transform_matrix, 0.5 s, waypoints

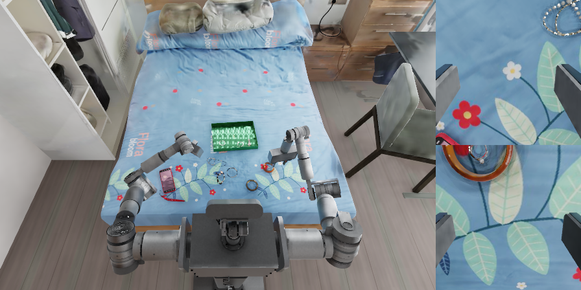R 522 -310 115, 1 0 -100, 20 -98 0, 60. L 596 198 153, 29 -11 -95, -54 -84 -7, 54. Camera -186 30 1382, 56 2 -83, -1 -100 -2
right matrix: 0.980 0.200 0.011 0.522 0.200 -0.980 0.001 -0.310 0.011 0.001 -1.000 0.115; gripper: 0.060
left matrix: 0.790 -0.539 0.291 0.596 -0.531 -0.840 -0.112 0.198 0.305 -0.066 -0.950 0.153; gripper: 0.054

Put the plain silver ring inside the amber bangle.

done
